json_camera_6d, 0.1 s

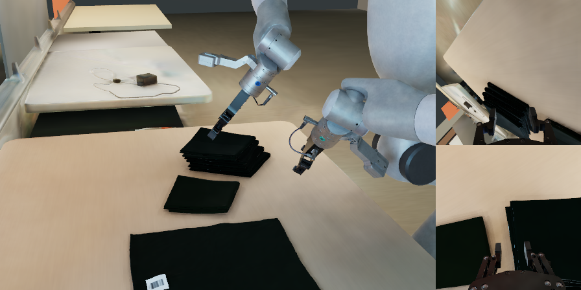R -4 -37 1193, -56 69 45, 30 -34 89, 35. L 198 31 1120, -17 35 92, -41 82 -39, 50. Camera 545, 0 -92 -38
{"right": {"position": [-0.004, -0.037, 1.193], "rotation": [-0.772, -0.635, 0.016, 0.297, -0.338, 0.893], "gripper": 0.035}, "left": {"position": [0.198, 0.031, 1.120], "rotation": [0.897, 0.443, -0.006, -0.409, 0.823, -0.393], "gripper": 0.050}}

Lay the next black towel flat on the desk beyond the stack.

{"right": {"position": [-0.002, -0.042, 1.203], "rotation": [-0.764, -0.646, 0.011, 0.307, -0.348, 0.886], "gripper": 0.035}, "left": {"position": [0.198, 0.031, 1.120], "rotation": [0.897, 0.442, -0.006, -0.408, 0.823, -0.394], "gripper": 0.050}}
